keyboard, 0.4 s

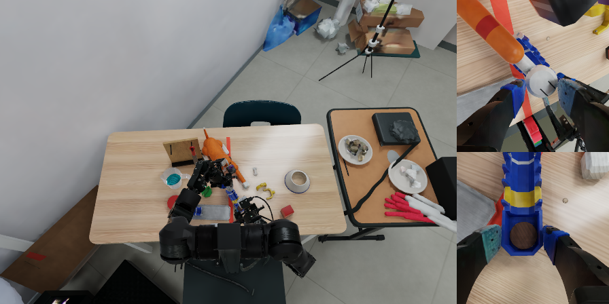R 38 1234 340, -36 69 62, 88 2 48, 38. L -17 1169 421, 46 88 -10, 88 -47 -9, 30. Camera 1276, -1 89 46, 100 1 0

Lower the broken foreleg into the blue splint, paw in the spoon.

R> r1 s1 x38 L> a4 r7 w7 k4 l2 x30
